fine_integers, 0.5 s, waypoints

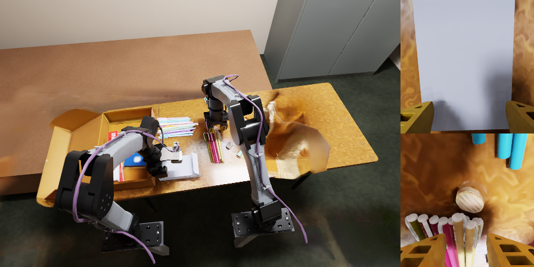R 399 -121 33, -19 -1 -98, 5 -100 0, 32. L 243 106 52, -2 -31 -95, -100 2 2, 60. Camera -128 -14 854, 53 -3 -85, -10 -99 -2
39944,-12054,3281,31182,749,-3002,3192,24262,10592,5246,20287,-20582,3040,6047

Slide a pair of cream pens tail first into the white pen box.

39912,-11888,2067,31186,656,-2947,3186,24488,10634,3960,20542,-20474,3118,6041
